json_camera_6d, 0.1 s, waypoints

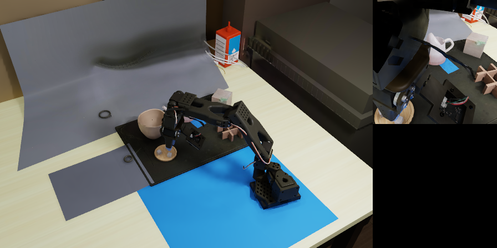R -42 58 1002, -9 71 70, 35 -63 69, 17. Camera 758, 0 -75 -66
{"arm": {"position": [-0.042, 0.058, 1.002], "rotation": [-0.933, -0.307, 0.187, 0.347, -0.632, 0.693], "gripper": 0.017}}

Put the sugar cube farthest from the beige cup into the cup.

{"arm": {"position": [-0.043, 0.058, 1.001], "rotation": [-0.930, -0.310, 0.195, 0.355, -0.630, 0.691], "gripper": 0.018}}
